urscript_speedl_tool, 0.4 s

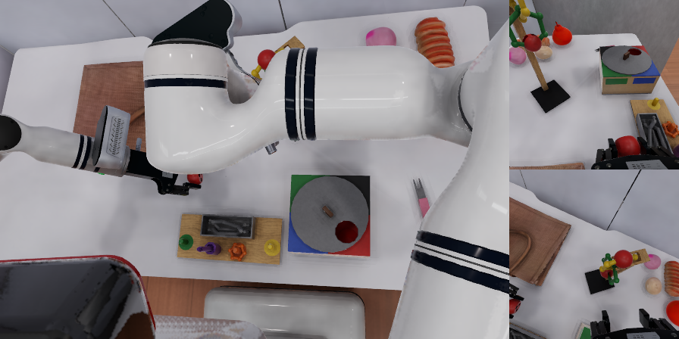R -86 539 241, 4 93 37, 92 -19 35, 46. L -283 710 190, 67 74 -4, -6 -1 -100, 33. Camera 831, -21 94 26, 98 22 0

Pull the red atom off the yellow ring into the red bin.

speedl(in_tool([0.058, 0.000, -0.009, -0.17, 0.02, 0.71]), a=5) # right
rq_move(33) # right
speedl(in_tool([0.006, 0.001, 0.003, -0.01, 0.01, 0.00]), a=5) # left
rq_move(255) # left
